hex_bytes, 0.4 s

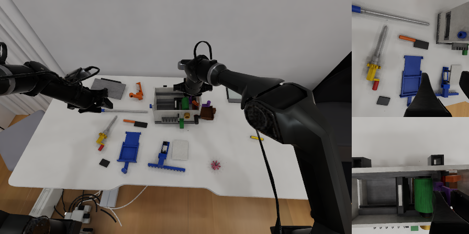R 63 546 467, 0 94 34, 100 0 0, 17. L -247 479 352, 37 89 26, 92 -39 4, 44. Camera 684, 0 84 54, 100 0 0

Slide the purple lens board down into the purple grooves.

7D27E785E800800800FFF8008008008008008008FB
